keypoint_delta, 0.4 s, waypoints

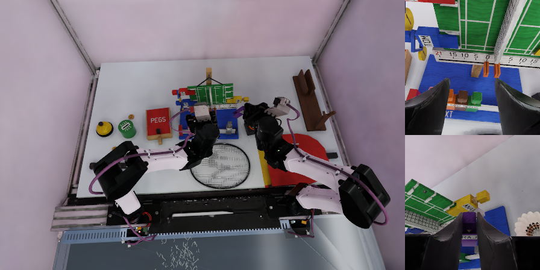R 165 763 527, -4 8 100, 80 60 -2, 16. L -10 813 515, -4 15 99, 99 -14 6, 55. Camera 978, -1 88 47, 100 2 0

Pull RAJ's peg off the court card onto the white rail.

R454500500522504500502476500 L444490489495555490489565474
